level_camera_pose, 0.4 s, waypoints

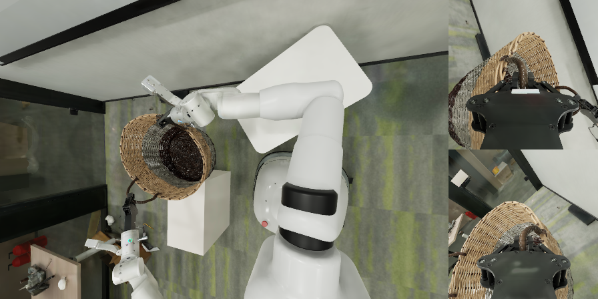R -492 563 102, -90 43 1, 30 59 75, 12. L -627 537 -210, -44 43 79, 33 -75 58, 12. Camera 1035, -37 93 -2, 93 37 0
R377641275410543501530559575012 L343634197456543579533425558012

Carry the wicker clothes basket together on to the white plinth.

R349644245410542487517559579000 L329639162445542572523425562000
